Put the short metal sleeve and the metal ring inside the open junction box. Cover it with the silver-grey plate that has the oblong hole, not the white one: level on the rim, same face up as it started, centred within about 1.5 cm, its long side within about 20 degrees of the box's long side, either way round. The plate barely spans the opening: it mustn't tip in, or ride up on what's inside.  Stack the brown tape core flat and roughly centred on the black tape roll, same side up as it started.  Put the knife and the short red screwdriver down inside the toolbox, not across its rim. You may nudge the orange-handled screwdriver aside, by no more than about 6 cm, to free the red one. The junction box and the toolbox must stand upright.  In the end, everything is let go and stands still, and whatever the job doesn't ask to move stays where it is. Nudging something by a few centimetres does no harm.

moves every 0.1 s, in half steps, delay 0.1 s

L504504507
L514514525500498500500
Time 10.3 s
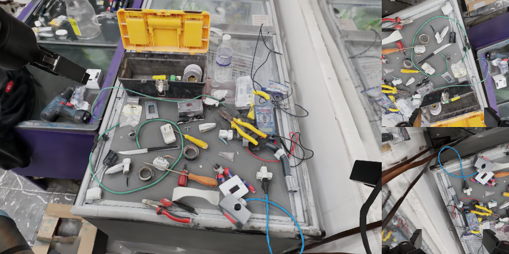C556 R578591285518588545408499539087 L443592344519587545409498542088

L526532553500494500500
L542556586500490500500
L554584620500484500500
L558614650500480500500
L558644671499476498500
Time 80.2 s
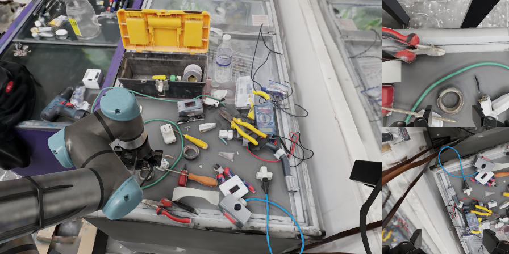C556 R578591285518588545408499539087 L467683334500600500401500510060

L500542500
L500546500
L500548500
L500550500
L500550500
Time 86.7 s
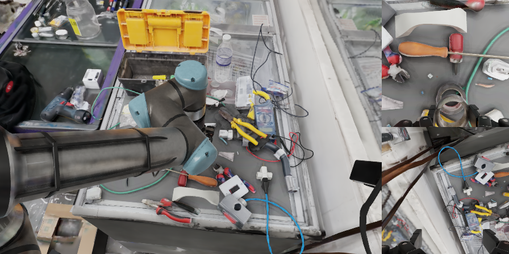C556 R578591285518588545408499539087 L504682355500600500401500514050

L495534497
L498532499
L498532499
L500530500
L500530500
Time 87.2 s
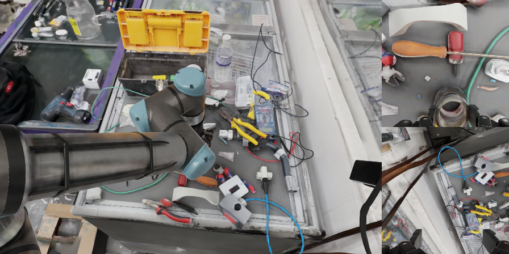C556 R578591285518588545408499539087 L504687354500600500401500514050

L500528500
L500522500
L500514500
L500508500500502500514
L500504500500502500510
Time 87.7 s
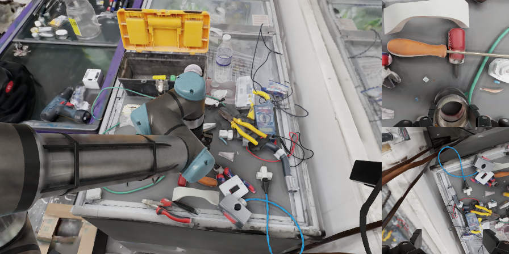C556 R578591285518588545408499539087 L504690354500600500401500514050

L500502500500502500510
L500502500500500500510
L500502500500500500507
hold
hold
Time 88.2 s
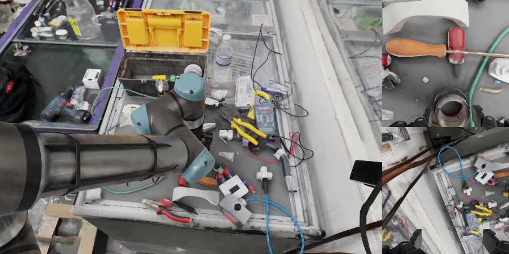C556 R578591285518588545408499539087 L504691354500600500401500515059

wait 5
L500486500
L500476500
L500464500
L502460501
L502458501500500500481
L502458501500500500481
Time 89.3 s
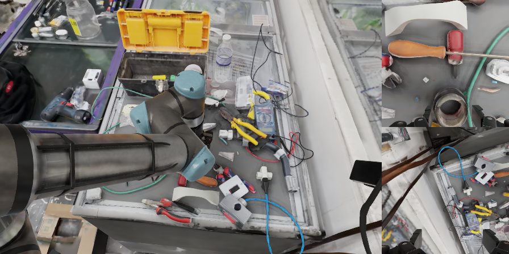C556 R578591285518588545408499539087 L504688354500600500401500515059

L502466501500500500481
L501474502
L501482502500500500494
L501488502
L502492501
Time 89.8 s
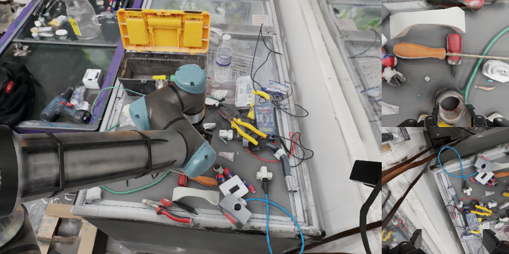C556 R578591285518588545408499539087 L504684354499600499401499515040

L502494501
L502494501
L501496502
hold
hold
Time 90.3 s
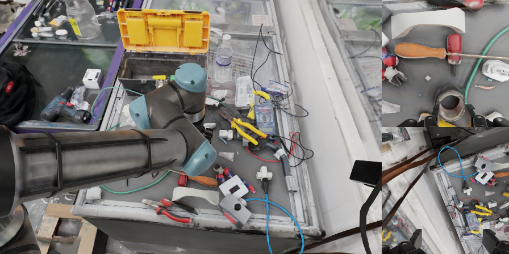C556 R578591285518588545408499539087 L504683354500600500401500515040

hold
L495500462
L482502380
L460508305
L449512290
L453512332
L466510389
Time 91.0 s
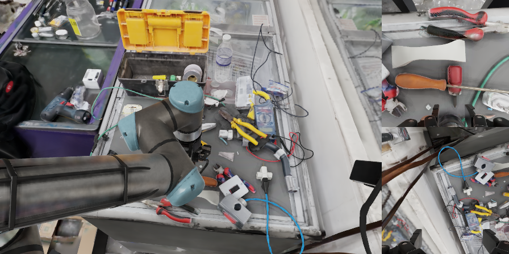C556 R578591285518588545408499539087 L500683333500600500401500515040

L478508440
L489506470
L494504485
L496504493
L499502496
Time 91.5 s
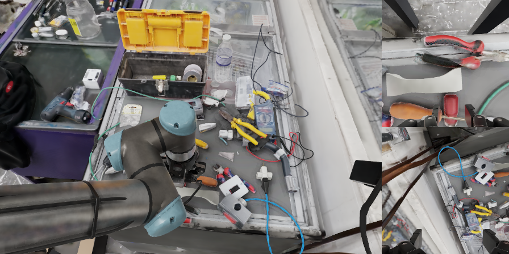C556 R578591285518588545408499539087 L497684326500600500401500515040

hold
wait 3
L501512502
L501524502
L501536502
L498544501
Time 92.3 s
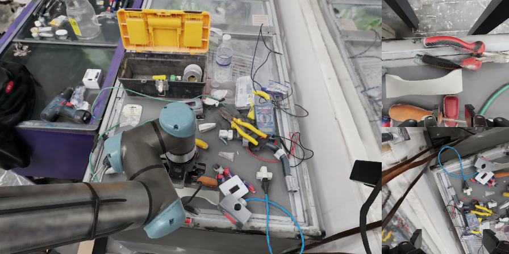C556 R578591285518588545408499539087 L498686326500600500401500515040

L498548499
L498550499
L498550499
L498544499
L498538499
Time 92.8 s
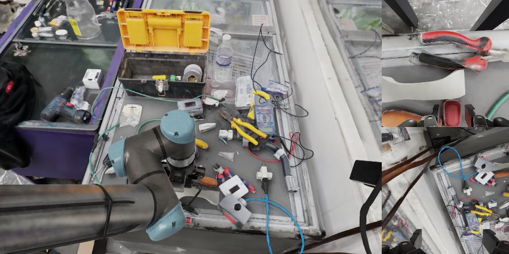C556 R578591285518588545408499539087 L498693326500600500401500515040

L498526501
L498518501
L498510501500500500460
L498506499500500500460
L498504499500500500460
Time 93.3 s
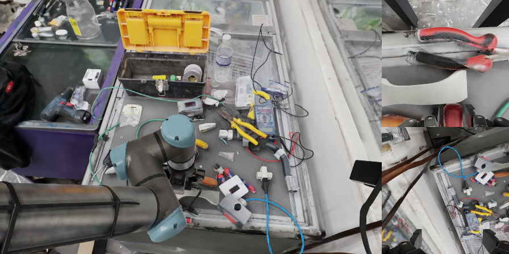C556 R578591285518588545408499539087 L498696326500600500401500515040

hold
L498502501500500500473
L498502499500500500474
L498502499500500500474
hold
hold
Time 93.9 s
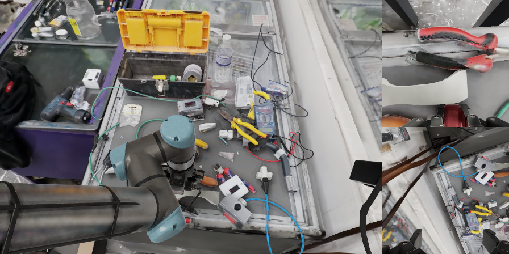C556 R578591285518588545408499539087 L498696326500600500401500515027

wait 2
L498494499487500504490
L498488499471500506490
L498480501459500508490
L500476500448500509490
L501470502444500508490
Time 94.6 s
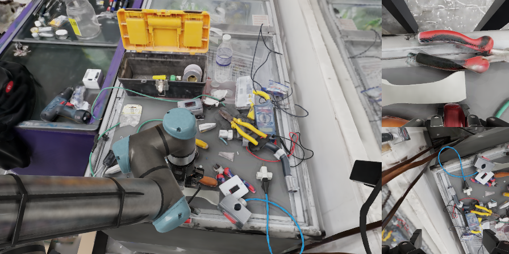C556 R578591285518588545408499539087 L497695326498599488401499515027

L502468501442500507490
L502468499442500507490
L502466499442500507490
L501466498442500507490
L501466498440500509490
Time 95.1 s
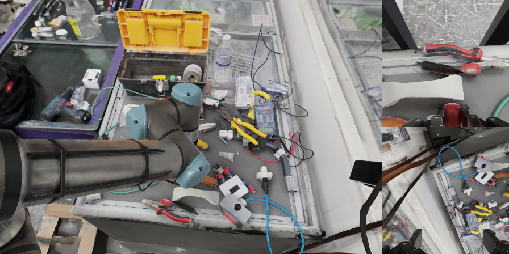C556 R578591285518588545408499539087 L497690325494591459401500515027

L499466490454500507490
L498466480468500505490
L496466472482500503490
L494468466492500500490
L496468464
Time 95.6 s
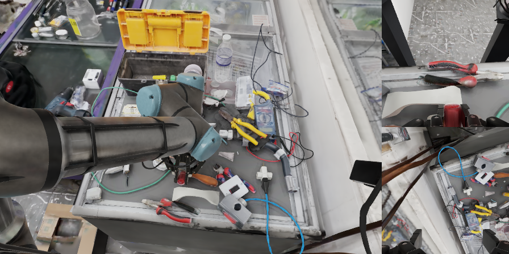C556 R578591285518588545408499539087 L497686323491581442401500515027

L495466462
L496472466
L495470470
L497470474
L497462482
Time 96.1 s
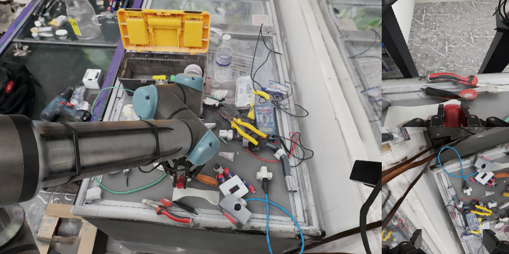C556 R578591285518588545408499539087 L496682318491581442401500515027

L499458488
L498452494
L499450498
L502446499
L502452499
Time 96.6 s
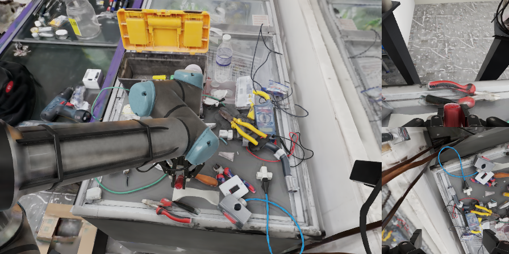C556 R578591285518588545408499539087 L496676316491581442401500515027

L502452499
L502452499
L502450499
L502448499
L502446501
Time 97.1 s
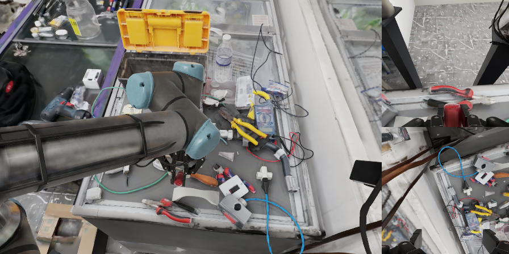C556 R578591285518588545408499539087 L496669316491581442401500515027

L502452501
L502464501
L502476499
L500486500
L500490500
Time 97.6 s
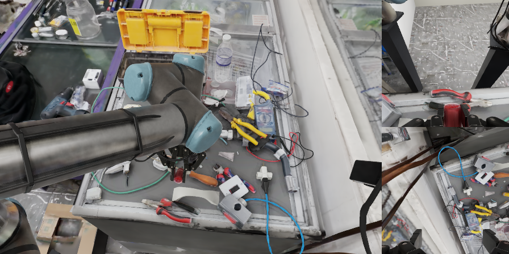C556 R578591285518588545408499539087 L496664316491581442401500515027

L500494500
L502494499
L502496499
L502496499
hold
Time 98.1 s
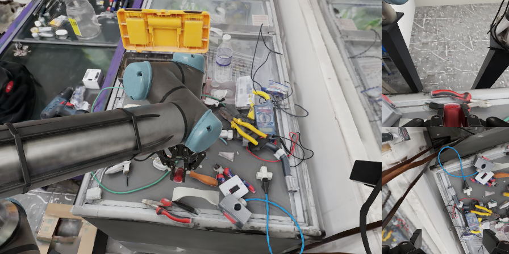C556 R578591285518588545408499539087 L496663316491581442401500515027

hold
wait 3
L501500518502498499490
L507498567508496498490
L509492639519494492490
L502488727528492490490
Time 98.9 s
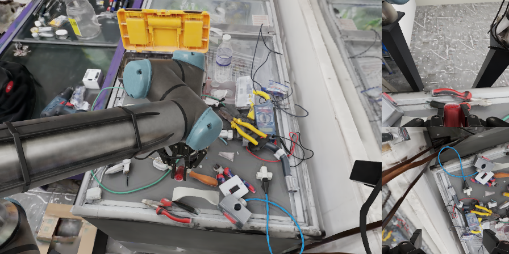C556 R578591285518588545408499539087 L497662320492582443401501514027

L484480809540488488490
L481484764535490490490
L449480811541486492490
L453486731530490495490
L417480780539488497490
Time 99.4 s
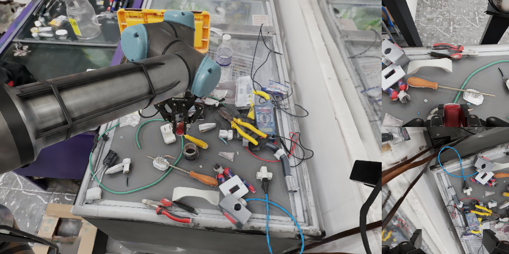C556 R578591285518588545408499539087 L494659361500591459400504509027

L431484712529490498490
L393478761535488500490
L410484697528490502490
L374480733533488505490
L399486675524490503490
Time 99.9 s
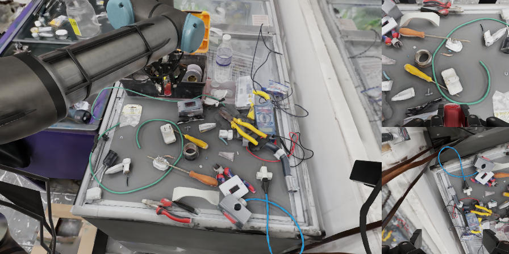C556 R578591285518588545408499539087 L482656396503597475400504504027

L371482694529488506490
L365482685527488507490
L376484659524490505490
L405490615518492505490
L437496570511496503490
